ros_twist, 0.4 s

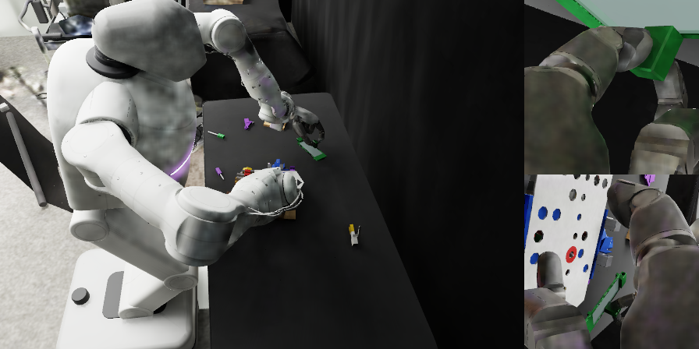R 366 -59 175, -48 61 -63, -77 5 63, 48, tips -51 -67 200, -48 -125 200, -24 -78 97, -5 -82 91, 16 -87 80. L 581 213 88, 28 -43 -86, 82 57 -2, 8, tips -40 86 192, -41 103 192, -25 77 99, -5 79 94, 14 83 85. Camera 259 -829 1058, 8 68 -73, 99 -12 0

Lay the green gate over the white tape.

right_twist: {linear: {x: -0.005, y: 0.004, z: 0.003}, angular: {x: 0.12, y: 0.08, z: -0.09}}
right_gripper: {position: 0.049}
right_thumb: {thumb_x: 0.000, thumb_y: 0.000, thumb_z: 0.000}
right_index: {index_x: 0.000, index_y: 0.000, index_z: 0.000}
right_middle: {middle_x: 0.000, middle_y: 0.000, middle_z: 0.000}
right_ring: {ring_x: 0.000, ring_y: 0.000, ring_z: 0.000}
right_little: {little_x: 0.000, little_y: 0.000, little_z: 0.000}
left_twist: {linear: {x: 0.012, y: 0.026, z: 0.053}, angular: {x: 0.00, y: 0.02, z: -0.05}}
left_gripper: {position: 0.000}
left_thumb: {thumb_x: 0.000, thumb_y: 0.000, thumb_z: 0.000}
left_index: {index_x: 0.000, index_y: 0.000, index_z: 0.000}
left_middle: {middle_x: 0.000, middle_y: 0.000, middle_z: 0.000}
left_ring: {ring_x: 0.000, ring_y: 0.000, ring_z: 0.000}
left_little: {little_x: 0.000, little_y: 0.000, little_z: 0.000}
